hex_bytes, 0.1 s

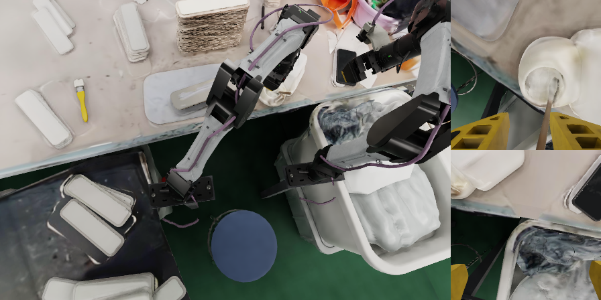R 444 542 431, -13 95 28, 88 -2 47, 93. L 208 641 443, 2 100 3, 53 -3 85, 32. Camera 769, 7 95 30, 100 -8 0

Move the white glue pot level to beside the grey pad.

8077FB80081080B7F5001800800800800800800A8E
